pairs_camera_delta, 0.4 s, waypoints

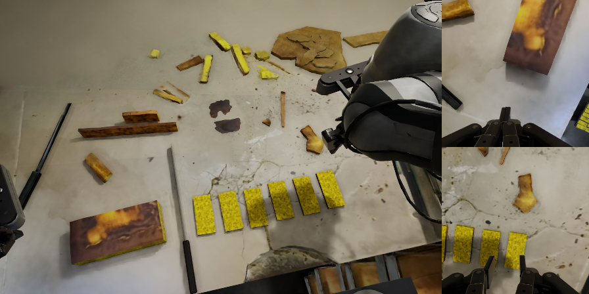R 273 -3 661, 1 45 89, 94 -31 15, 36. L -423 181 589, 0 44 90, 55 76 -36, 0. Camera 772, 0 -43 -90

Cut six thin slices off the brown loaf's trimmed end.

R: position x=+43 y=-22 z=-8 rotation rx=+1.3 ry=-1.5 rz=-1.9 grip=+1 | L: position x=+0 y=+0 z=+0 rotation rx=-0.1 ry=+0.1 rz=+0.0 grip=-1
